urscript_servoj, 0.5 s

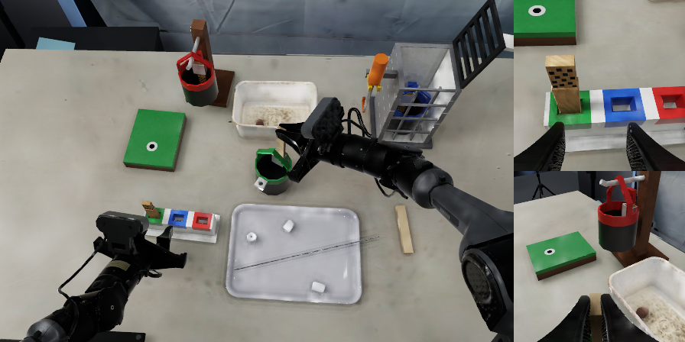R joints 20 110 -61 -68 -42 48, 411 -6 172, 47 81 -34, 86 -50 0, 7. L joints -28 68 -6 -42 -18 27, 243 228 78, 76 -13 -64, -15 -99 2, 43. Camera -3 4 850, 44 5 -90, 5 -100 -3
servoj([0.3465, 1.9229, -1.0700, -1.1802, -0.7373, 0.8344]) # right
rq_move(237) # right
servoj([-0.4951, 1.1810, -0.1119, -0.7343, -0.3202, 0.4726]) # left
rq_move(145) # left

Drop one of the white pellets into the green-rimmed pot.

rq_move(255) # right
servoj([-0.6002, 1.3352, -0.4484, -0.3326, 0.3541, 0.2343]) # left
rq_move(142) # left
